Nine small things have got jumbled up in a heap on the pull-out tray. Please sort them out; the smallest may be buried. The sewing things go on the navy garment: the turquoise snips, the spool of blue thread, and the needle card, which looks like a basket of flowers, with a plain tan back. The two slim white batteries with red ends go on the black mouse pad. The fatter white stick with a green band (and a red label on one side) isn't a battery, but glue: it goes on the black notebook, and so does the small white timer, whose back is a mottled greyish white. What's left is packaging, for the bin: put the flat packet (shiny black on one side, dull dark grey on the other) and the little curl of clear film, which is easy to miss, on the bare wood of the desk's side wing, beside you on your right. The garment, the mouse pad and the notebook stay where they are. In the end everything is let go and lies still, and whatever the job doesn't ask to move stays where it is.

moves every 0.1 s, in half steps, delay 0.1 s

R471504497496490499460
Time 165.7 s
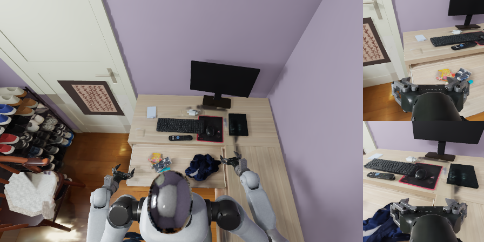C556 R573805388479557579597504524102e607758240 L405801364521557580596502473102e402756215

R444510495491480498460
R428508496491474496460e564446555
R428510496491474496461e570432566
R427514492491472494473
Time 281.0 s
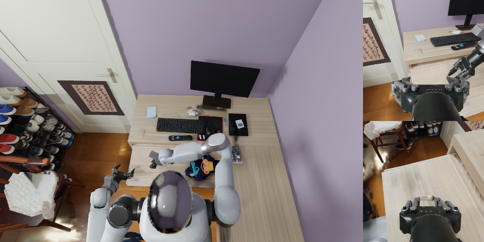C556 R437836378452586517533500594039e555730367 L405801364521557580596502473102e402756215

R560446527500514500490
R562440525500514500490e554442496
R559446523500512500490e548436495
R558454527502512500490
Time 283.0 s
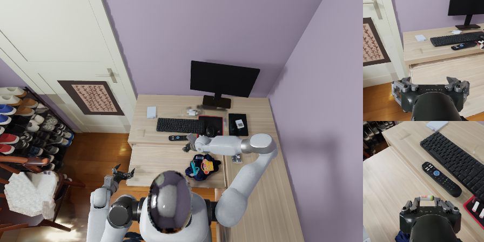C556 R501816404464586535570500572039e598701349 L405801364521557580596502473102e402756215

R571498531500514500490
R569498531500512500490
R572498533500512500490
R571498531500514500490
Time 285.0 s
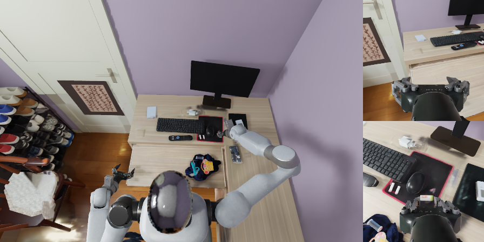C556 R570814431482586547593500536039e615698329 L405801364521557580596502473102e402756215

R575498530500514500490
R575500528500514500490
R575504528500514500490
R572506527500514500490
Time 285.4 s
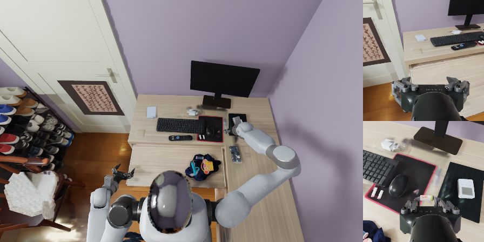C556 R584814437486586549596500527039e616699329 L405801364521557580596502473102e402756215

R546506516500508498490e490492512
R535512514500506498490e487494517
R536516517500506500490
R542518516502508500490
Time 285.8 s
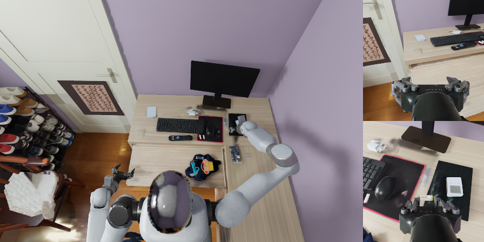C556 R593816441489586549598500521039e614699331 L405801364521557580596502473102e402756215

R526512509
R511516506
R505520505e487502517
R505522503e487502517
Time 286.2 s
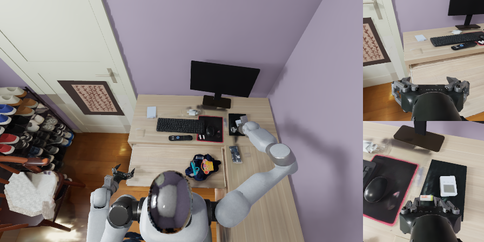C556 R597820442490586550598500518039e614701332 L405801364521557580596502473102e402756215

R507516503
R505514503500502500490
R502516502
R503514504
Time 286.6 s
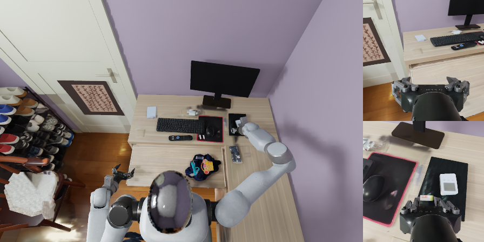C556 R598823442491586550598500518039e612702334 L405801364521557580596502473102e402756215

R503512506
R501506504500500500514
R500502502500500500514
R498502500500500500512
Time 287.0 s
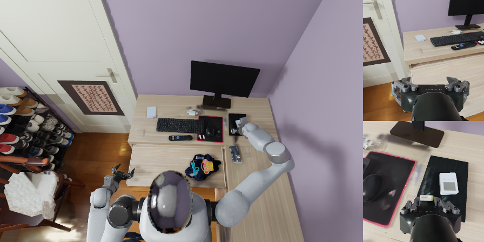C556 R599824443491586550598500518049e612703335 L405801364521557580596502473102e402756215

hold
hold
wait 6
R502476498
R503452495
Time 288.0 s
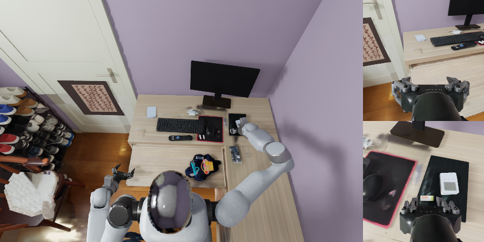C556 R599824443491586550598500518052e612702334 L405801364521557580596502473102e402756215

R505426485500500500517
R506418470500500500517
R508414458502500502512
R507416450
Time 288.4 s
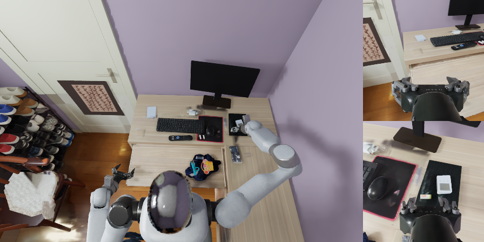C556 R600810438492586549598500518067e616696327 L405801364521557580596502473102e402756215

R502450467
R496482491
R497500496
hold
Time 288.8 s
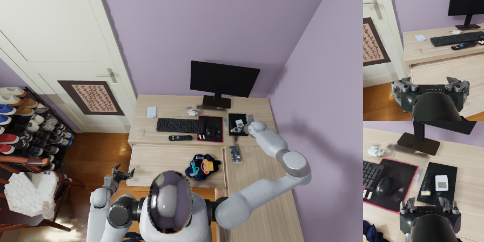C556 R601802433491586550598500518069e620693318 L405801364521557580596502473102e402756215

hold
hold
hold
hold
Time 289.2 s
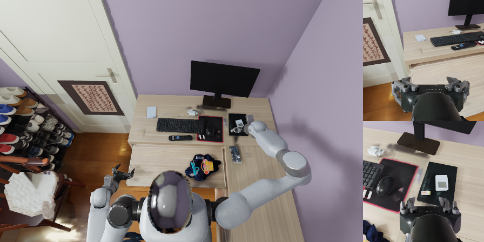C556 R601802433491586550598500518069e620693318 L405801364521557580596502473102e402756215

hold
hold
hold
hold
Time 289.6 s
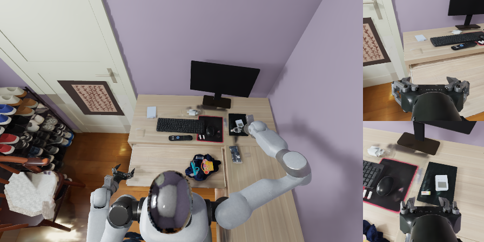C556 R601802433491586550598500518069e620693318 L405801364521557580596502473102e402756215

hold
hold
hold
hold
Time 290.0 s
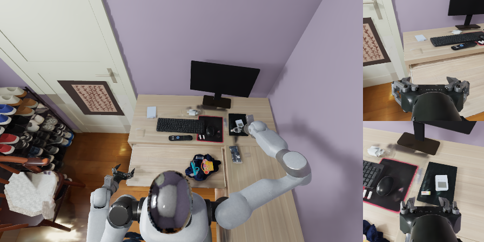C556 R601802433491586550598500518069e620693318 L405801364521557580596502473102e402756215

done
